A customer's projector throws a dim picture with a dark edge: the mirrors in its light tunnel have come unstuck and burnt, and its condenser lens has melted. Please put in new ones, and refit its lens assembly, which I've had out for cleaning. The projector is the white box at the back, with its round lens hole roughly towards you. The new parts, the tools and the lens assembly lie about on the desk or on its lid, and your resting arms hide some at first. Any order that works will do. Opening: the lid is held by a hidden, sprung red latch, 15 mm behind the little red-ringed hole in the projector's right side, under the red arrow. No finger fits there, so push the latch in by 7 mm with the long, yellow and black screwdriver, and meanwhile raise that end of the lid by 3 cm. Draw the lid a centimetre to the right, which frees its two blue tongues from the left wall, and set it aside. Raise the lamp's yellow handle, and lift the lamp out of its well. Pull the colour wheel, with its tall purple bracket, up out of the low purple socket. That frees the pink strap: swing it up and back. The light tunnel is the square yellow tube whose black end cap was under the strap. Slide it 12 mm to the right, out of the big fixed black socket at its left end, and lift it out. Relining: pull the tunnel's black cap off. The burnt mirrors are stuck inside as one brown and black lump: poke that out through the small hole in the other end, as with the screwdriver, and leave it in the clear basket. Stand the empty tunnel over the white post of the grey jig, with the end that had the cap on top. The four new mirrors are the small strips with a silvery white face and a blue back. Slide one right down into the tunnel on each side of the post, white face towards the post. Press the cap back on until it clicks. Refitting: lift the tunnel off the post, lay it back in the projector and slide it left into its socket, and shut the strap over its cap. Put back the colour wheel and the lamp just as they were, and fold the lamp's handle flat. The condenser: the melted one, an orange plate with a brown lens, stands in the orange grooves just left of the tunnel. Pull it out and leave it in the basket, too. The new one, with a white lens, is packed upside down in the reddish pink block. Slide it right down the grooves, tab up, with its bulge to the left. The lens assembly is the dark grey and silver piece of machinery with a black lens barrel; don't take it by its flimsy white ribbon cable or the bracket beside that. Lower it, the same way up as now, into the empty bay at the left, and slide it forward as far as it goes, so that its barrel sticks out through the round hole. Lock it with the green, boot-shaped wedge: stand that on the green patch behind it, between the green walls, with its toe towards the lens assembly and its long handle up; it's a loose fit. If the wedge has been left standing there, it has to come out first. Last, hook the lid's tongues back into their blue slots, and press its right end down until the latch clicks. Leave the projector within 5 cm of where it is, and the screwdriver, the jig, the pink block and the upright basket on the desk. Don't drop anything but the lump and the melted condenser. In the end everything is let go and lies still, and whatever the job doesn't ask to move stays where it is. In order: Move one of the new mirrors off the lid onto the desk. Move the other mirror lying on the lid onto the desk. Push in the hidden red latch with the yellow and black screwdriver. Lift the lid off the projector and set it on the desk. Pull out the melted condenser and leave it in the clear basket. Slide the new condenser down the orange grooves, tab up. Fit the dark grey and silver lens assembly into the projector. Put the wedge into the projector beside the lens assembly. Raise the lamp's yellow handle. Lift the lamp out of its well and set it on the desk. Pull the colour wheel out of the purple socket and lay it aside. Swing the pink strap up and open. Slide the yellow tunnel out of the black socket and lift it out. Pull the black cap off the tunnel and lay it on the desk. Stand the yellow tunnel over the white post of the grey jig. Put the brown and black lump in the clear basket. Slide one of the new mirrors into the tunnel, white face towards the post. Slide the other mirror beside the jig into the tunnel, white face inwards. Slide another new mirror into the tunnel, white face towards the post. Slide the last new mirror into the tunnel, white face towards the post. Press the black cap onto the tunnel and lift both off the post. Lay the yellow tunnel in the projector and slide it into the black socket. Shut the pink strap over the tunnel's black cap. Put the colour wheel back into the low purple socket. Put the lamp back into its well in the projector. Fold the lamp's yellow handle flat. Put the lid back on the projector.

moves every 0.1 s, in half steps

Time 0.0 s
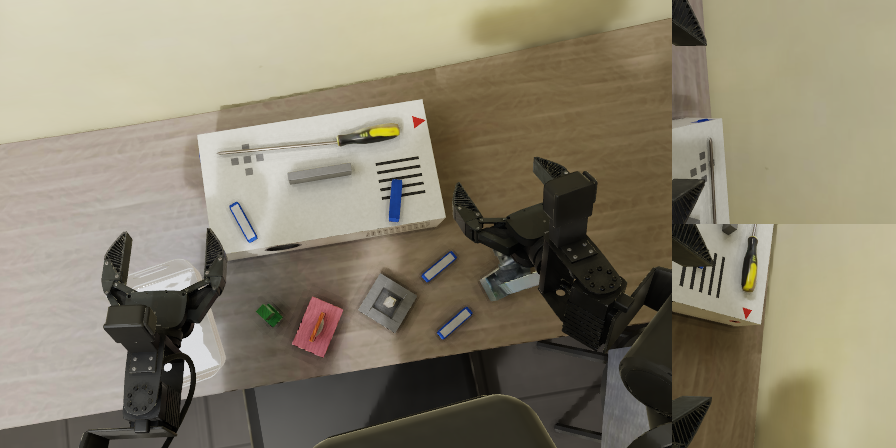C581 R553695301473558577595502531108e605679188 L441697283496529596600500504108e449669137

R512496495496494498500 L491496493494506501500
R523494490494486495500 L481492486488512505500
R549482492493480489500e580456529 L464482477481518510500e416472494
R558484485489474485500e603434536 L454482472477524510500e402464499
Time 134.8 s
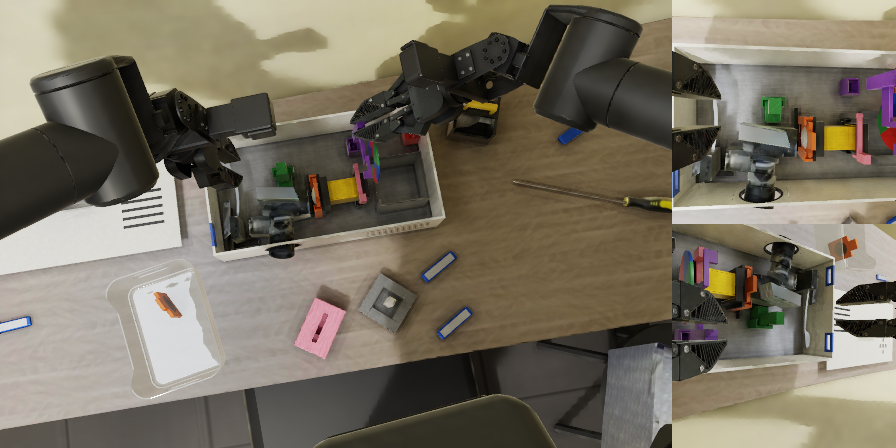C581 R507711321428569488484501599016e605625273 L460713303521598503516499401026e410600244

R500440502
R500476504
hold
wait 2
R513498491505496492490
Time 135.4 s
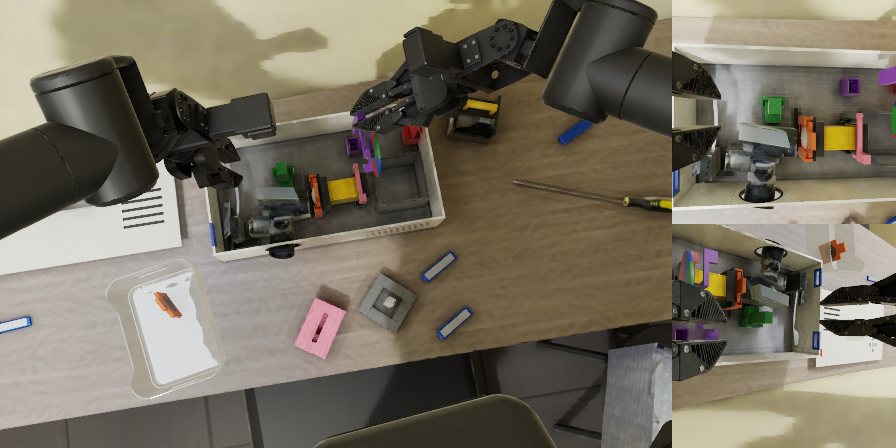C581 R507706321429569488483499599016e608621272 L460713303521598503516499401026e410600244

R526494484511492487490
R536486479518488480490
R547484474522484474490
R549482470522482474490
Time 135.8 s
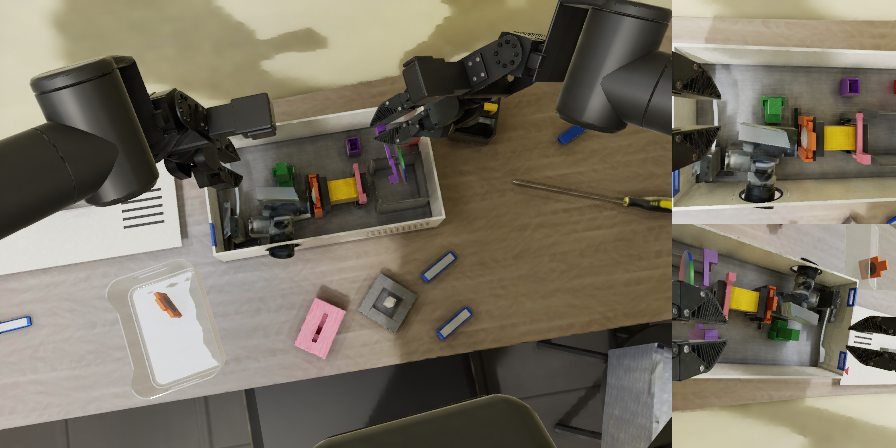C581 R515704316442581492473491596016e612614269 L460713303521598503516499401026e410600244

R549484470522482474490
R551488469522482474490
R549488468522482474490
R551494471522484474490
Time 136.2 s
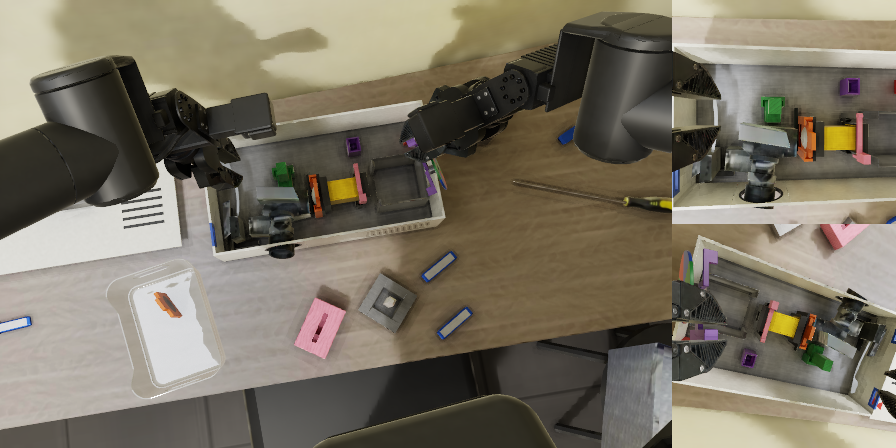C581 R526703310459591499459482589016e617607265 L460713303521598503516499401026e410600244

R549496468524482474490
R549500466523482472490
R549502466523484472490
R549506468522482474490
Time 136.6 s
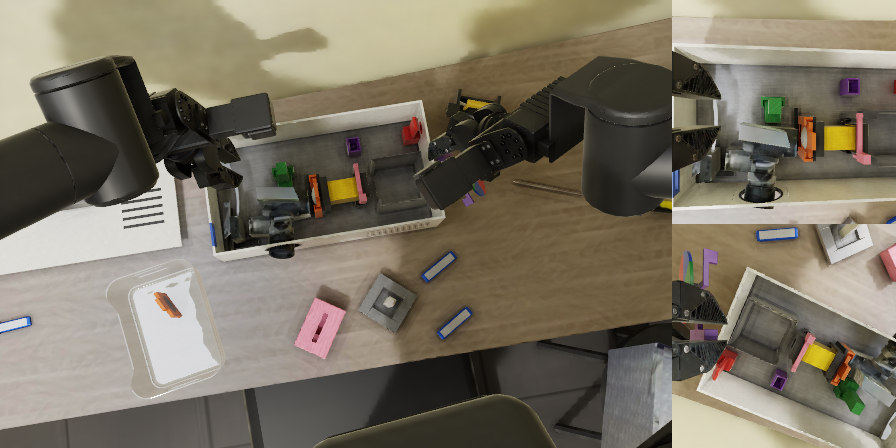C581 R537703304478597512444477580016e619601262 L460713303521598503516499401026e410600244

R549512466520482474490
R551518465520484474490
R549520464523482472490
R550526462521482472490
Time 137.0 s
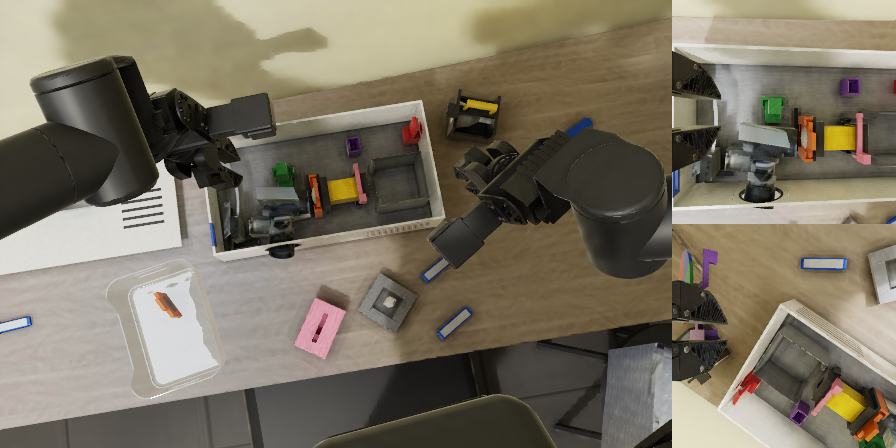C581 R547707299495596527431477569016e617598263 L460713303521598503516499401026e410600244

R550532462521482472490
R552538463521482472490
R552546459519482472490
R552552457517482471490
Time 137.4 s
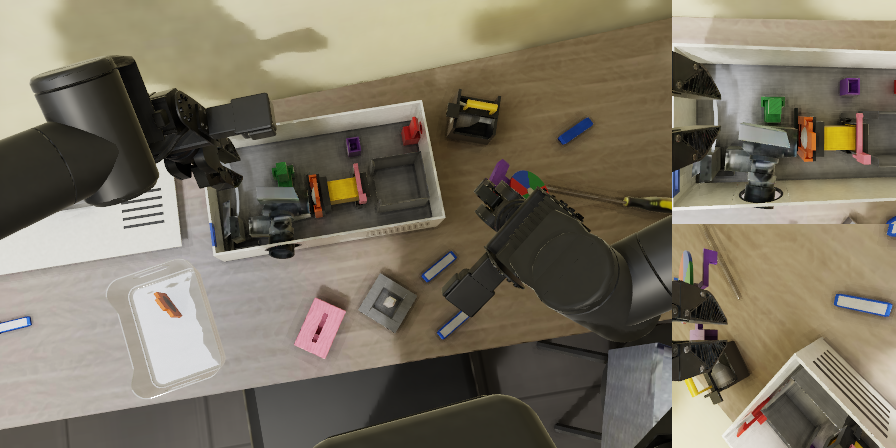C581 R556712295507591541421480558016e608597269 L460713303521598503516499401026e410600244

R550556456517482471490
R531542465508488483490
R530546463506488482490
R538548477506484482490
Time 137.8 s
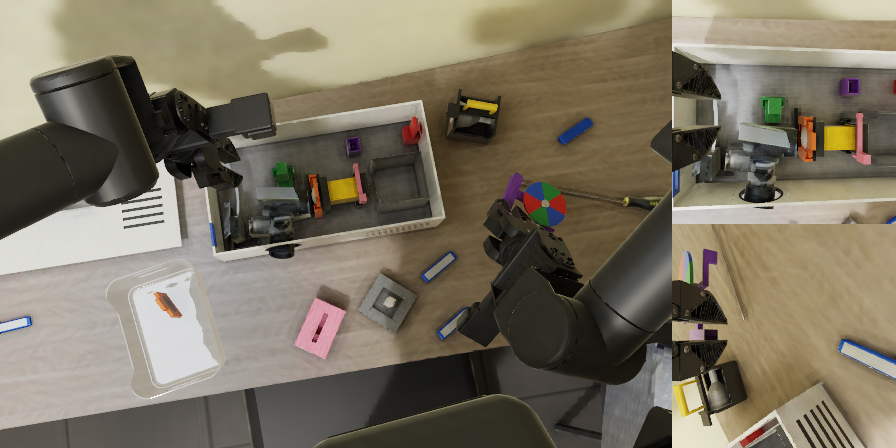C581 R564722289516584552412488547016e594609278 L460713303521598503516499401026e410600244

R531540473503490486490
R513514487511500493490e565598474
R505508494515500493490e580612465
R539534473520496484490e572646458
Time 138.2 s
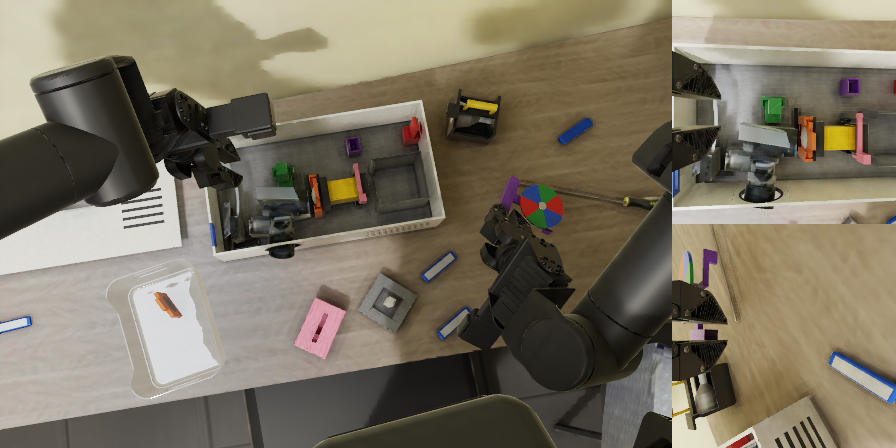C581 R564725289517583554411490544016e593616279 L460713303521598503516499401026e410600244

R560552457522490474490e552662455
R573564444525486470490e553664445
R570556442520486474490e557636443
R569562444516488475490e558620439
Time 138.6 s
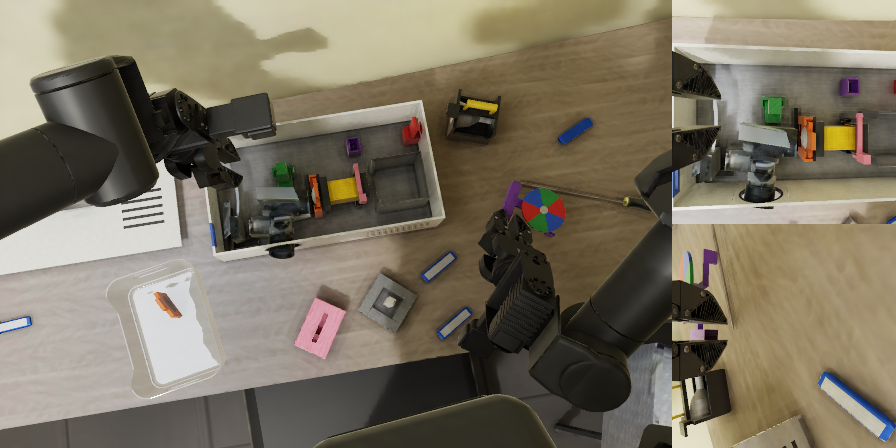C581 R567731287521576562408493539016e600633274 L460713303521598503516499401026e410600244

R560562455514490479490e552596440
R545554470507496487490e541568451
R519536486503500494490
R502522496
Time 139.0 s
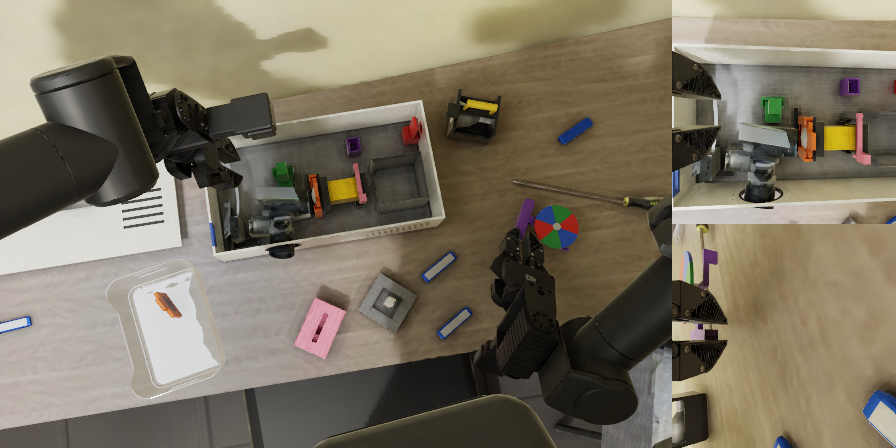C581 R575740283525571566407499536016e607645266 L460713303521598503516499401026e410600244

R502516498e526516474
R500514500e535514469
R504514498
R500514498
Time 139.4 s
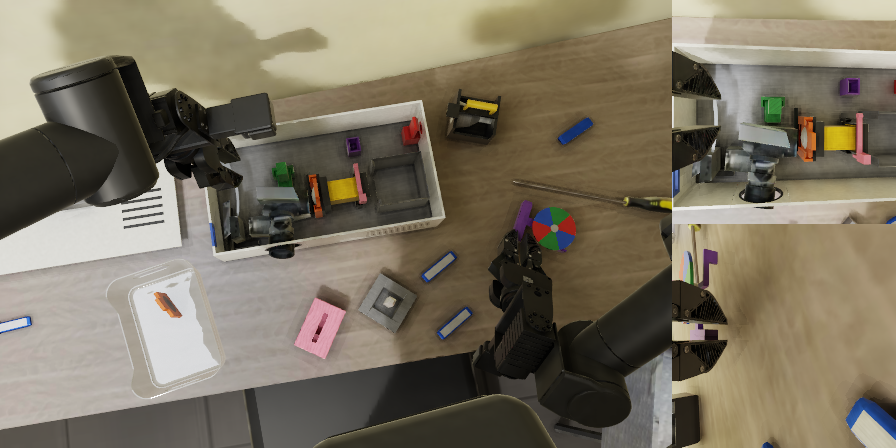C581 R575743282525571566407499536016e610647262 L460713303521598503516499401026e410600244

R500514500e520514476
R498510500e527512472
R504504498
hold
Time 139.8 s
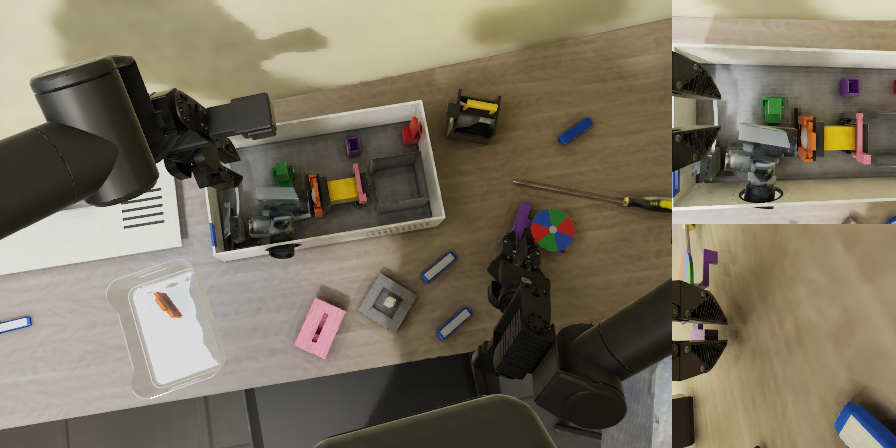C581 R575744282525571566407499536016e613649259 L460713303521598503516499401026e409600244

hold
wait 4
R500500500500498500514 L510500497504492496500
R500500500500498500509 L519502494507484495500
R499490492500500498507 L531506487509476491500
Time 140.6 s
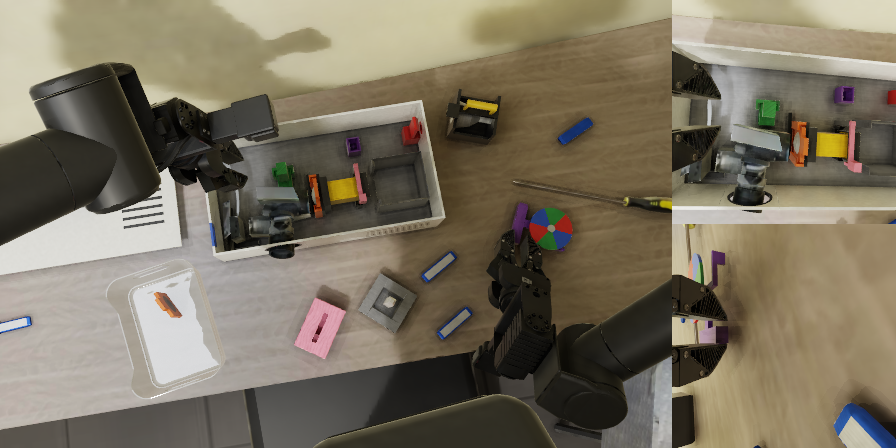C581 R575744282525570567406499535023e614649258 L462713303524597509525503403026e408601243

R493478483e520502482 L539508486513470489500
R489460471e533496473 L542508480513470489500
R490448461 L544508480513470489500
R505440470 L542508482511472489500
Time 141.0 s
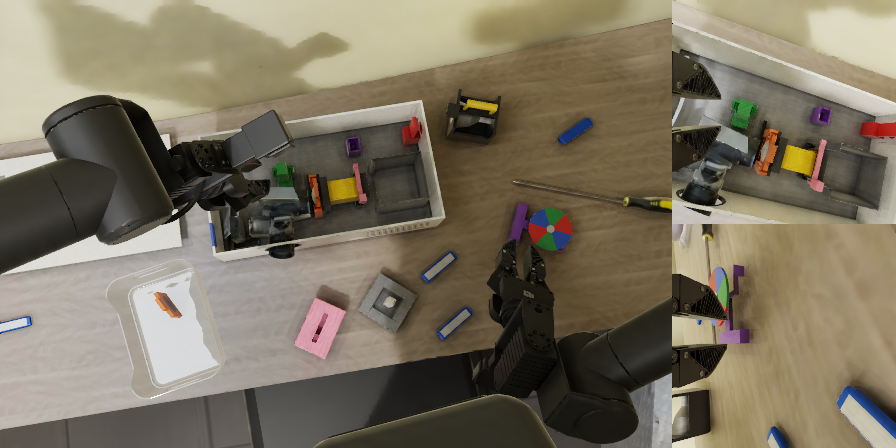C581 R573735276525570567406500535023e619647254 L470714300527593525546510412026e404606240

R522436482e562456457 L538508481509474491500
R527450492e561462451 L527506486507480493500
R541462496 L527506486507482493500
R554464499 L529506489509478493500
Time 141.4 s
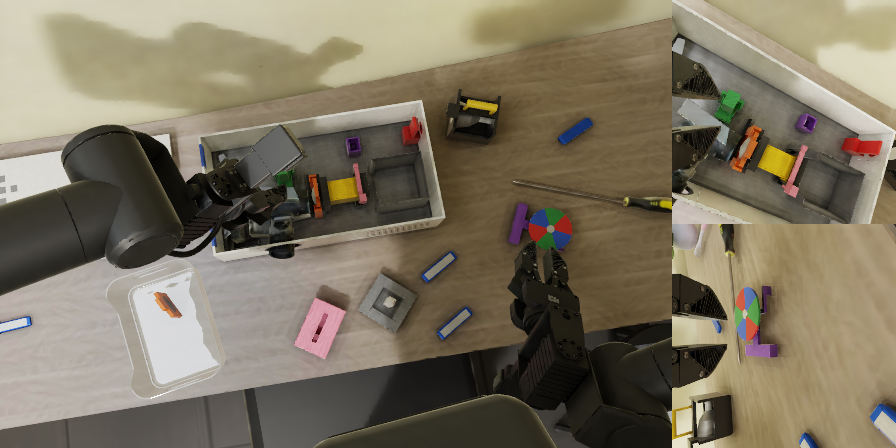C581 R579726275524570567406499534023e631638244 L476715299526590536561513422026e402611238

R560466497 L530508485509480493500
R560464499 L530508485509480491500
R564462500e563430361 L532508485509478491500
R562464500 L530508485507480493500
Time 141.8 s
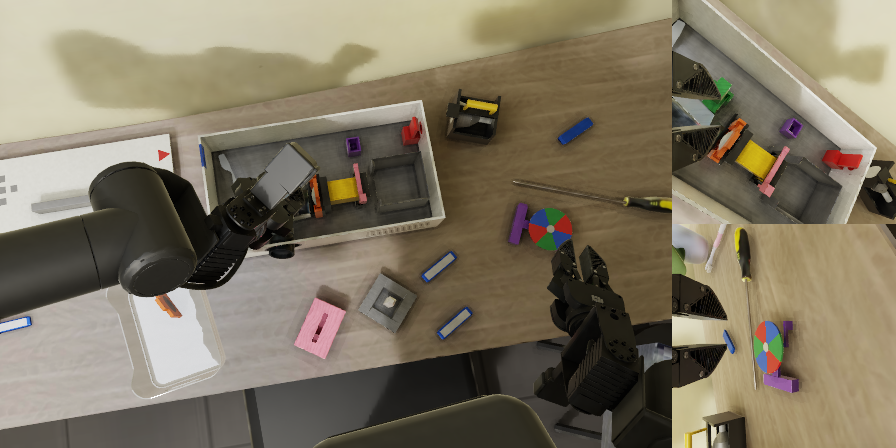C581 R590719274524571567406500534023e642625223 L481716297524585547573515434026e401617238

R564462500 L530508485507480493500
R564460502 L534506485509478491500
R562460504e495448361 L532508481507482491500
R536474501e493474421 L536510479509478491500
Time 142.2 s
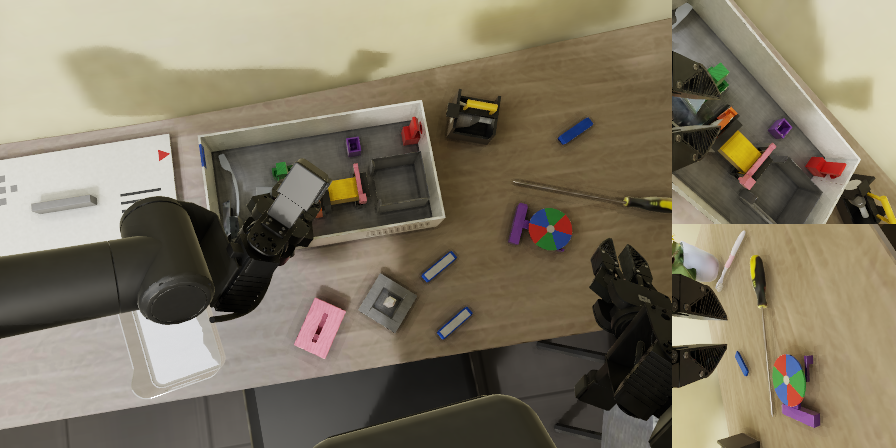C581 R602713274525571566406500535023e645615197 L486716296520580557584516448026e402625238

R514488503 L542510484511470491500
R498496504 L549514474511470489500
L549514474511470487500
L547514472511470487500
